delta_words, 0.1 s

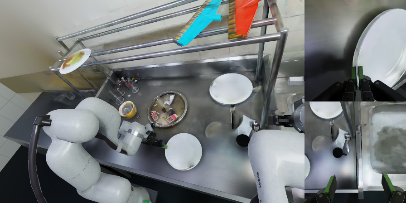R 256 557 278, 15 88 46, 95 0 -30, 88. L -303 945 468, 51 85 -10, 79 -51 -33, 7. Camera 959, -29 69 66, 92 39 0

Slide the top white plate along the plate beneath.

L up 6 tipaway 0 close 6
